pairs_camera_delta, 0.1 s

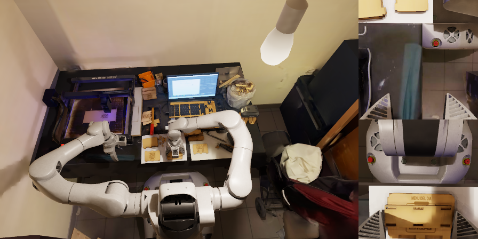R -28 227 1473, 0 52 86, -100 6 -4, 103. L -389 214 1376, 1 52 86, 7 85 -52, 76. Camera 1399, 0 -52 -86

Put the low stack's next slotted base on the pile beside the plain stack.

R: position x=+0 y=-2 z=-3 grip=-1 | L: position x=+0 y=+0 z=+0 grip=-1
